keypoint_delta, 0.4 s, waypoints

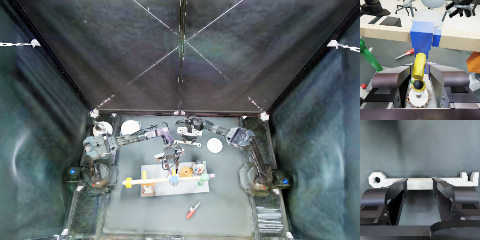R 79 1230 456, -1 96 -28, -99 3 14, 35. L -13 1050 224, 22 50 -84, -97 -1 -26, 17. Camera 1256, 2 90 45, 100 -2 0

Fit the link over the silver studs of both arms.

R556396473452507526522502518 L500500500515500504486499496
